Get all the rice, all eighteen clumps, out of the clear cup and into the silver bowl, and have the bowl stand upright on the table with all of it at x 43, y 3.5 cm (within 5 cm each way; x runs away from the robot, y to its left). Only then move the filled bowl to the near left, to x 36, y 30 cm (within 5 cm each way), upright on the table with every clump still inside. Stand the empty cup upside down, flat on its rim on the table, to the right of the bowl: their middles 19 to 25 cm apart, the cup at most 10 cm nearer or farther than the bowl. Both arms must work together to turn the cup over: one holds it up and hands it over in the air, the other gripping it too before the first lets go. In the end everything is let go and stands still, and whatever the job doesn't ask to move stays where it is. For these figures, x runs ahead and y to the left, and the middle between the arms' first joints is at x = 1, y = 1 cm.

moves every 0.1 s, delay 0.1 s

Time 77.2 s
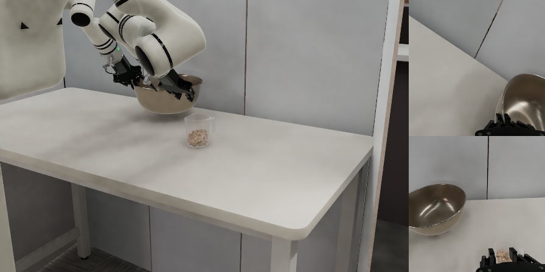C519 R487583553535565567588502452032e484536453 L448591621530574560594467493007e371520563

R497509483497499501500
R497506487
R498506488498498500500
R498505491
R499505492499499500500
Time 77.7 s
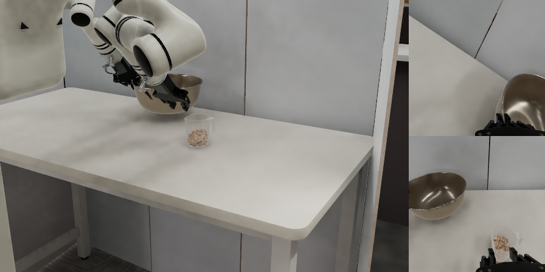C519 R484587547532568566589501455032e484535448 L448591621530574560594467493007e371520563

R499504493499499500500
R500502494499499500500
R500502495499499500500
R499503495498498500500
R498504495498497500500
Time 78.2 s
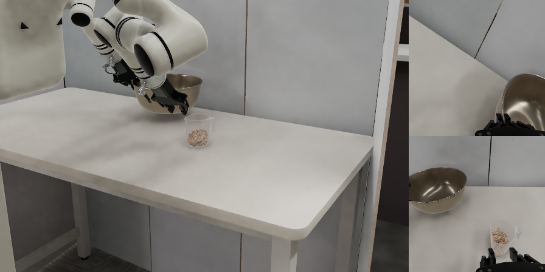C519 R483588544531570565590500457032e485534445 L448591621530574560594467493007e371520563

R499503495498496500500
R500501497
R502500499
hold
hold
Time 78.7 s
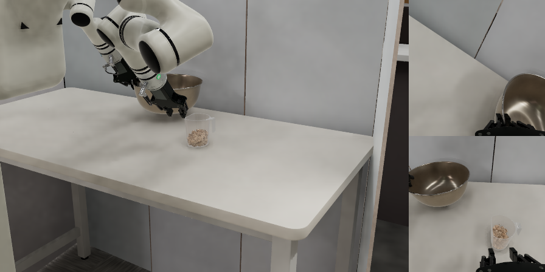C519 R483589543528571565592500460032e487533446 L448591621530574560594467493007e371520563

R506499514501501499500
R510500528501502497500
R509504532501502497500
R508509529500502498500
R508512523500502498500
R505512519
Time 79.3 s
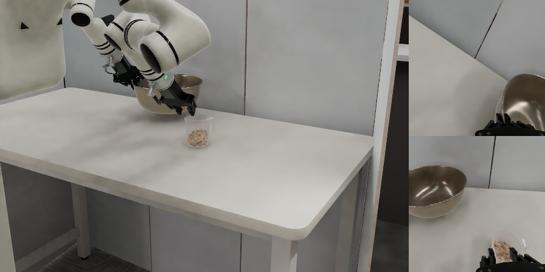C519 R489593555534569564590495457032e486535456 L448591621530574560594467493007e371520563

R502507510
R502506507501501499500
R503509508
R501506506
R502503505
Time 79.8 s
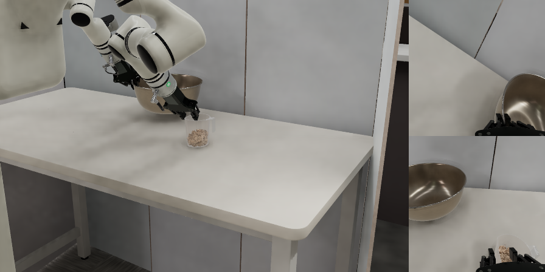C519 R490597560536568564590494456032e484536460 L448591621530574560594467493007e371520563

R503505506
R502504504
R500503503
R501504504500501499500e504497508
R502505504e505496509
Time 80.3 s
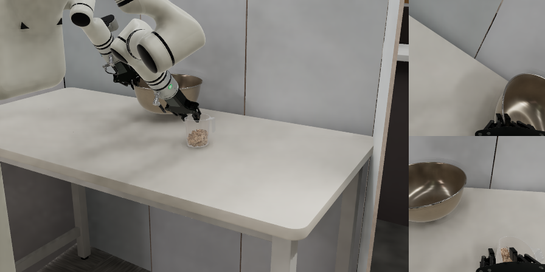C519 R491599561536568564589495455032e484536461 L448591621530574560594467493007e371520563

R504503504
R505504503
R503505504
R502503503
hold
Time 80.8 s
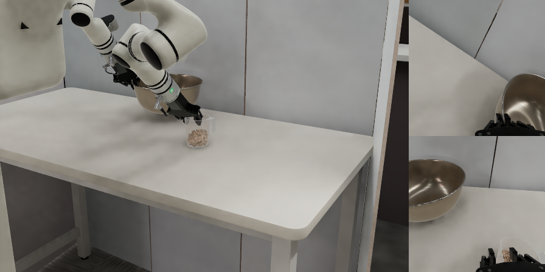C519 R492601563537568563589493455032e485535464 L448591621530574560594467493007e371520563

hold
hold
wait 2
R500500500500500500468
R500500500500500500468
R500500500500500500480
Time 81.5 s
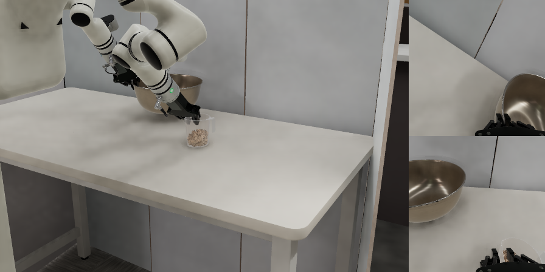C519 R492601563537568564589493455002e485535464 L448591621530574560594467493007e371520563

hold
hold
hold
R494477504504500502499
R488455507508501503499
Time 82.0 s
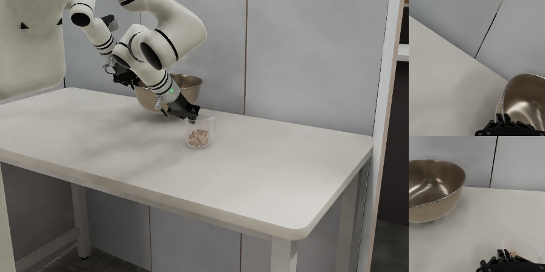C519 R490594565536566566589497455002e485535464 L448591621530574560594467493007e371520563

R486446509509501503499
R488449506508501503499
R493470504505500502499
R498491501
R502501498
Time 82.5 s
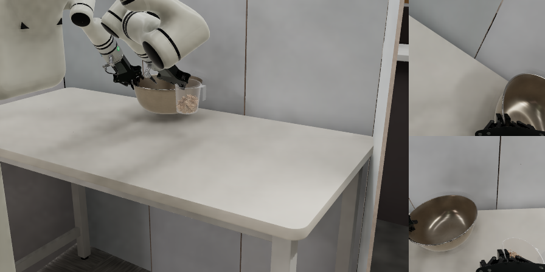C519 R486578567534561572589505454002e486534465 L448591621530574560594467493007e371520563

hold
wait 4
R498486505499504502499 L496501493500501500494
R496472510499509504499 L492502486500502500494
R489466515500508505499 L488503484499502501494
R483470515502507506499 L486502484500502501494
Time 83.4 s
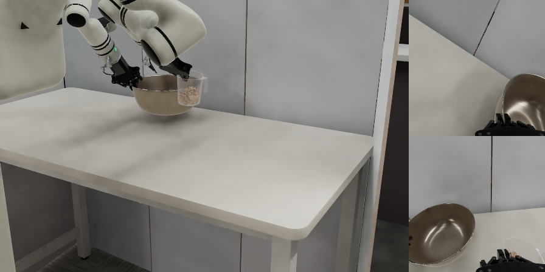C519 R486570570539563567583507445002e483533473 L446591616532574559594467490007e367522563

R482471517504508505499 L487502483500503500494
R482474516504508504499e491487537 L487503485
R477483516508505503499e494489526 L485502483500502501494
R475487518511503501499 L484501478501504501494
R474499516515501502499 L483502476500504500494
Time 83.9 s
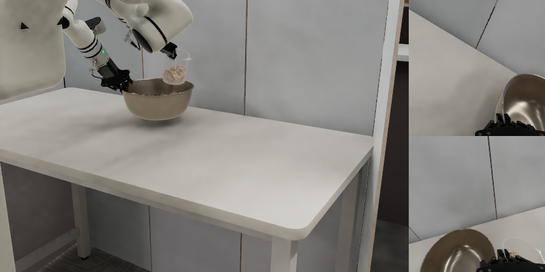C519 R476559579543555572575523438002e478532484 L439592604536574556593467483007e357525561

R471507515518497502499 L481502478500503500494
R478517508516496503499e507506482 L483502481500503500494
R482517506516495503499e512502484 L486502482500503501494
R489516505515494503499 L488502486e487508490
R490517504515493505499 L490502487500502500494e488508489
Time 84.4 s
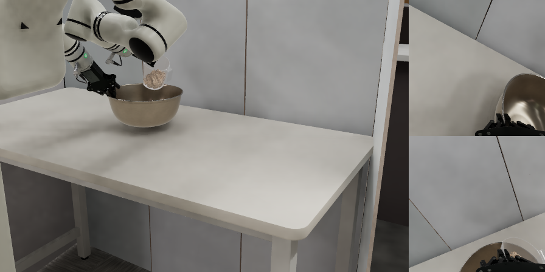C519 R464565583533536587577544453002e478534478 L433592595539575554592468478007e349528558

R492516503513493506499 L492503488
R493516502511492506499 L493503490
R495513502510493506499 L495502493501501500494
R496512501509493505499 L495503493
R496508501507494505499 L496503494500501500494
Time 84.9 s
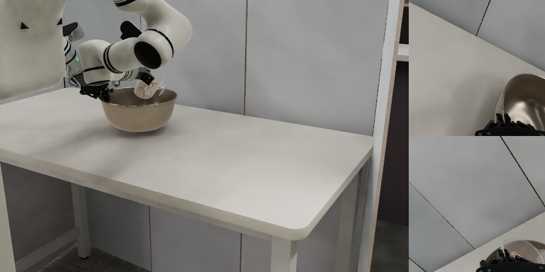C519 R459572585517519597574563475002e481536471 L430594590540574553592468476007e345530555

R497508500505494505499 L497503495
R497506500505495505499 L498503497
R498506501505495504499e498502496 L499504497
R497504502505495505499e498502496 L500504497
R497506500503495505499 L500504497500501499494
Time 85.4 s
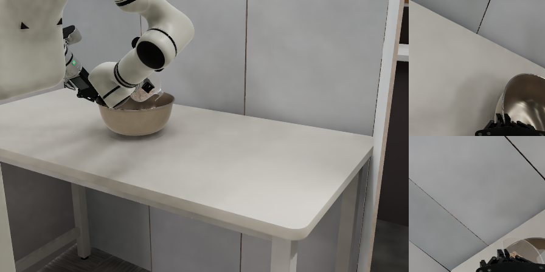C519 R458575585506511599568573488002e482535470 L429596588540575553592468476007e344531553

R497505500504494506499 L500504499
R498504501505494507499 L498505500
R500501501503497502499e498501500 L499503500
R499498501e498502496
R498501499
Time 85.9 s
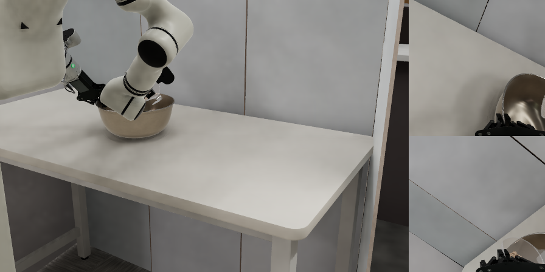C519 R457576585499506600562578496002e482535471 L429597588542574553591467475007e343531553

hold
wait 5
R500500500500501520499 L499501500500500501514
R500500500499503539499 L499501500500500501512
R500499501499503543499 L500500500500500500509
R500499501500503544499e497503493
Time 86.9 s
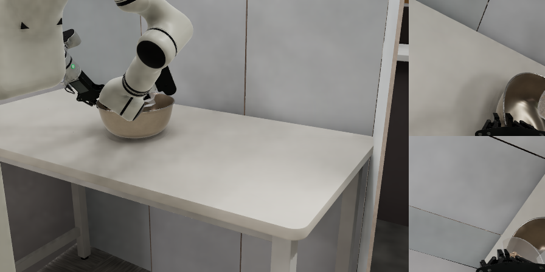C519 R457577585499507600519598493002e481536470 L429598588541574553591468475017e343531553

R501499501500503541499e496504492
R499502499499502538499
R499501500499502535499
R499500500500502532499
R500499501500502529499
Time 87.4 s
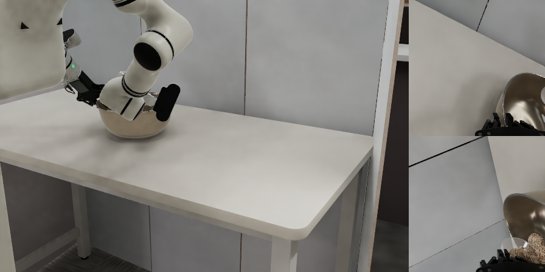C519 R457576585499507600449586494002e481536469 L429598588541574553591467475017e343531553

R501499501500502526499e498502496
R500499501500501522499e497502495
R498502499499501517499
R499501500499500509499
hold
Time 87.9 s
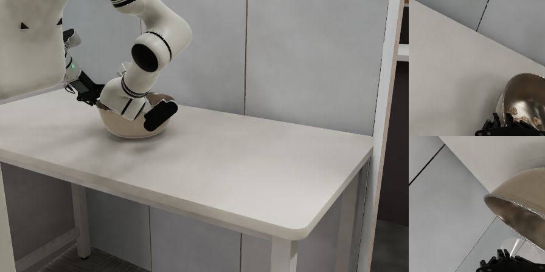C519 R457576585499507600422563495002e480537468 L429597588541574553591467475017e343531553

hold
hold
hold
hold
hold
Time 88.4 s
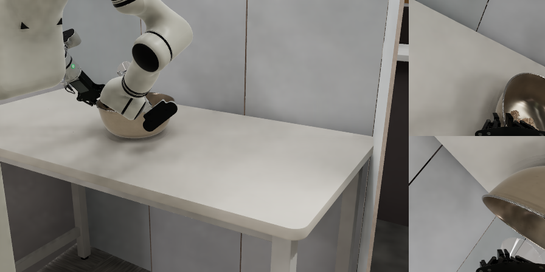C519 R457576585499507600422563494002e480537468 L429597588541574553591467475017e343531553

hold
hold
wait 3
R499492499 L500500500500500500483
R498483498500499499499 L500500500500500500483
R497480496501498499499 L500500500500500500492
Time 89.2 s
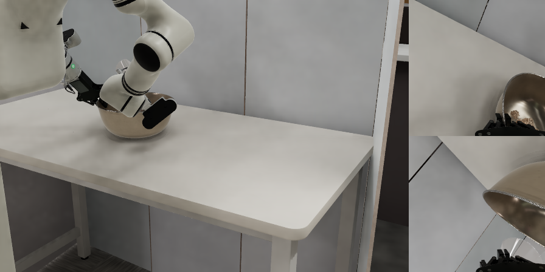C519 R456572585497507600423564494002e482536467 L429597588541574553591467475007e342531553

R496483495501496499499 L500500500500500500494
R493485495500495499499 L493493502500500500494
R493486494500495499499 L486487504500500500494
R495491495500497499499 L486487507
R498497496500498499499 L490492505
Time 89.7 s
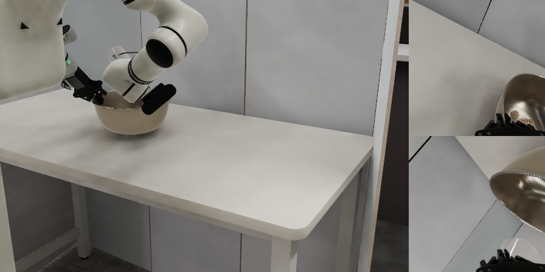C519 R452564583489506599425565488002e487534463 L425594589541574553591467475007e340530554

R499499498 L494494502
R499498498501499499499 L496495502
R498497499 L496495503
R498497499500499499499 L496494502
R498496499500498500499 L496494502
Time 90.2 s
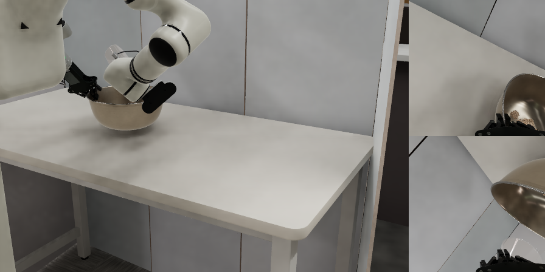C519 R451563582487505599426565487002e488533462 L422592590541574553591467475007e337528555

R500498499 L498497502
Re497502495 L499498502
Re496503495
hold
hold
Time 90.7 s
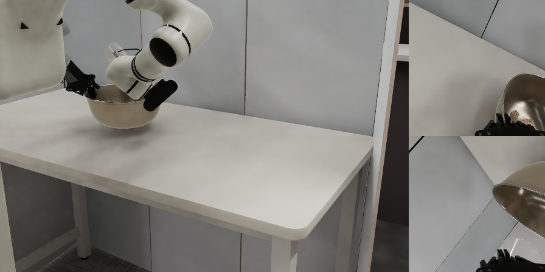C519 R451563582486505599426565486002e489533461 L421591590541574553591468475007e335527555

hold
hold
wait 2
R497500499501499499499 L487501503500499500494
R494500497501497499499 L474502506500498500494
R493501497500496499499 L464504509500497501494
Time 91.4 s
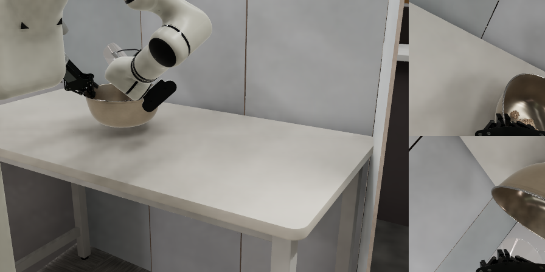C519 R449563581484505599426565484002e489533462 L415591591541574553591467476007e330525554

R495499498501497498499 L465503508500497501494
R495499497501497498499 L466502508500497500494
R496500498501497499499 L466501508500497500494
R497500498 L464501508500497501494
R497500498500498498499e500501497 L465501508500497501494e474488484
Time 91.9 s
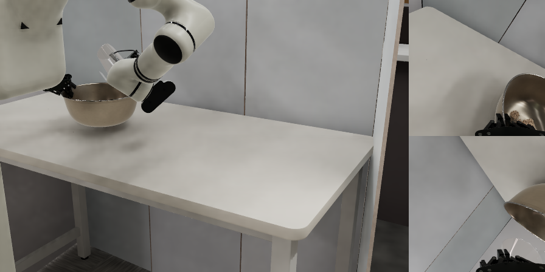C519 R446562579479504598427566482002e490532462 L398592595538574555593468480007e316519549

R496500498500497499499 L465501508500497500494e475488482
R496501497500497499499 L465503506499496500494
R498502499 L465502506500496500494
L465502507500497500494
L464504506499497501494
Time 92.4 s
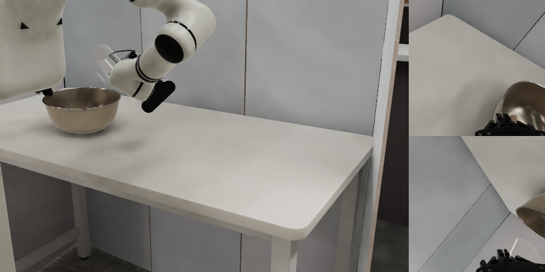C519 R445563579477504597428567480002e491532462 L383591599536574557593466485000e306511542

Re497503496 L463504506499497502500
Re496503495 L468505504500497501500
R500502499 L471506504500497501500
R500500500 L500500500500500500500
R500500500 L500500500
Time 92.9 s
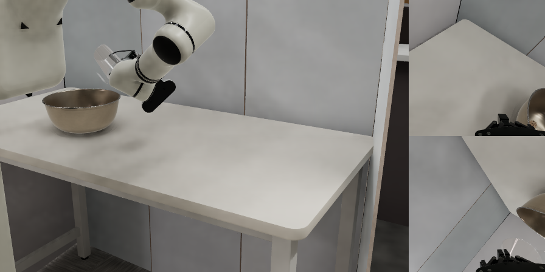C519 R445563579476504597429567480002e490532461 L372592601533574559594468488000e300506538

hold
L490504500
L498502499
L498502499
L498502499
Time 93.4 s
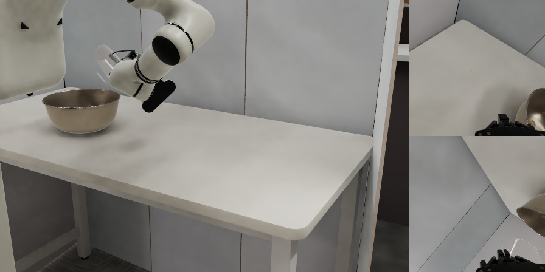C519 R445563579476504597429567480002e490532461 L373592601535573558593467486000e301506539

L508484498498497501540
L519465497497496502540
L524473491499497501531
L519493483500497501512
L516511481
L515517487500498499500
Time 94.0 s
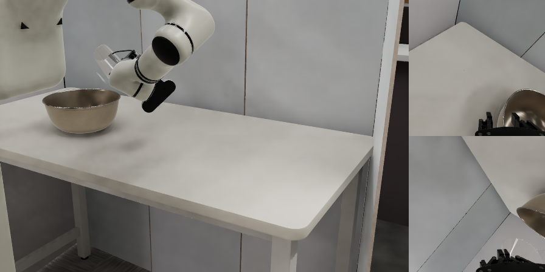C519 R445563579476504597429567480002e490532461 L382584595530575559594468493040e306510544

L509520493e511526487
L508518495
L506515497
L506513498
L504510499
